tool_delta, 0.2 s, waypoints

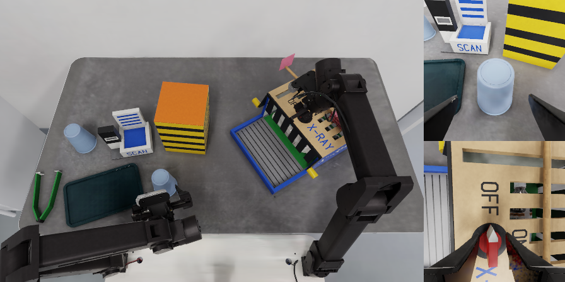R 298 698 436, -2 95 32, 85 -15 50, 34. L -153 777 195, -21 58 79, 96 -1 26, 89. Camera 893, 0 90 43, 100 0 0

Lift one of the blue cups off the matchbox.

R495501499500497499502 L500500500500500500500
